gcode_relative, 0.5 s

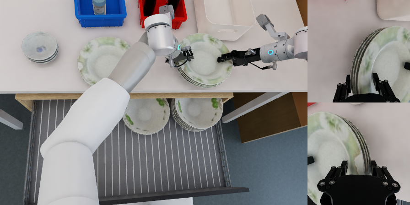R 534 -198 66, 23 49 -84, -1 -86 -50, 43. L 534 -38 64, 24 -49 -84, 1 -86 51, 44. Camera 150 195 728, 32 -18 -93, -5 -98 17

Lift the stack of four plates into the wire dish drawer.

T1 G91 G1 X0.0 Y-0.6 Z-0.1 A0.0 B0.0 C0.0 S25.4
T2 G91 G1 X0.2 Y0.2 Z-0.5 A0.0 B0.0 C0.0 S25.4
